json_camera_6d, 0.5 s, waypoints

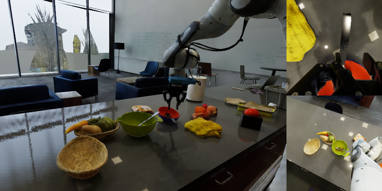R 174 69 970, -7 99 12, -99 -6 -9, 43. Camera 446, 5 -96 -27
{"arm": {"position": [0.174, 0.069, 0.970], "rotation": [0.081, 0.122, -0.989, -0.994, -0.064, -0.090], "gripper": 0.043}}

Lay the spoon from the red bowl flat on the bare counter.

{"arm": {"position": [0.177, 0.068, 0.982], "rotation": [0.046, 0.096, -0.994, -0.998, -0.039, -0.050], "gripper": 0.044}}
